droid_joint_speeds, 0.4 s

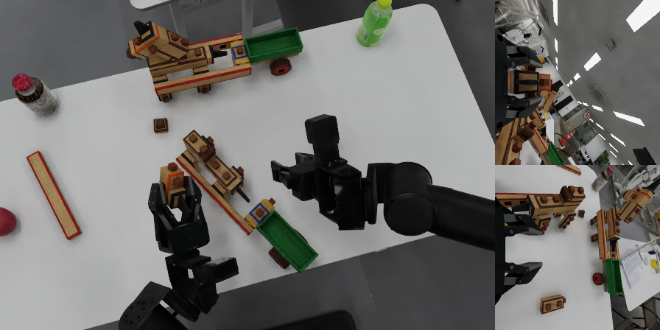R joints -42 -49 68 -112 -102 19 -50, 472 -96 147, 59 28 -76, 14 -96 -24, 49. L joints -4 34 -49 -98 -13 -2 56, 466 129 226, 93 -5 36, 16 -83 -53, 54. Camera 239 46 1045, 27 -7 -96, -25 -97 0

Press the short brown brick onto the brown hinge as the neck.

[0.10, -0.05, -0.01, 0.16, 0.26, -0.04, 0.11, 0.53, 0.04, -0.08, 0.05, -0.23, 0.27, 0.21, -0.16, 0.88]
